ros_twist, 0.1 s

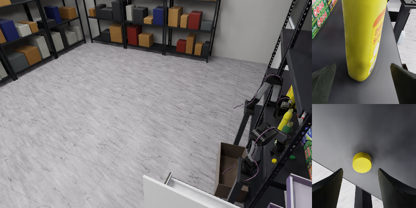R 193 -220 36, 28 22 -93, 64 -77 2, 56. L 245 179 98, 4 -100 0, -100 -4 2, 87. Camera -277 -1420 1267, -31 73 -61, 92 39 0

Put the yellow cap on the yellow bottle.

right_twist: {linear: {x: 0.000, y: 0.000, z: 0.000}, angular: {x: 0.00, y: 0.00, z: 0.00}}
right_gripper: {position: 0.056}
left_twist: {linear: {x: 0.000, y: 0.000, z: 0.000}, angular: {x: 0.00, y: 0.00, z: 0.00}}
left_gripper: {position: 0.087}
